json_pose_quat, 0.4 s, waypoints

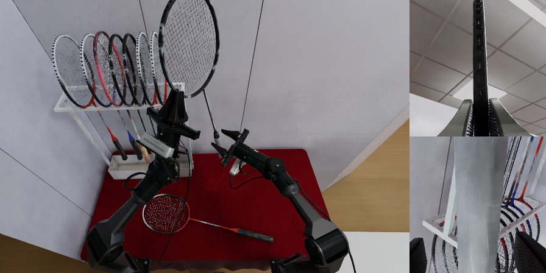R 388 -44 467, 62 78 -2, -76 60 -25, 59. L 275 73 783, 43 -25 87, -60 -80 7, 10. Camera -120 1 1124, 62 1 -78, 0 -100 -2
{"right": {"position": [0.388, -0.044, 0.467], "rotation": [0.662, -0.390, 0.600, 0.223], "gripper": 0.059}, "left": {"position": [0.275, 0.073, 0.783], "rotation": [0.313, 0.252, -0.048, 0.914], "gripper": 0.010}}

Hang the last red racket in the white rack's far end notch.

{"right": {"position": [0.376, -0.057, 0.466], "rotation": [0.661, -0.392, 0.600, 0.223], "gripper": 0.060}, "left": {"position": [0.270, 0.079, 0.787], "rotation": [0.310, 0.239, -0.047, 0.919], "gripper": 0.000}}
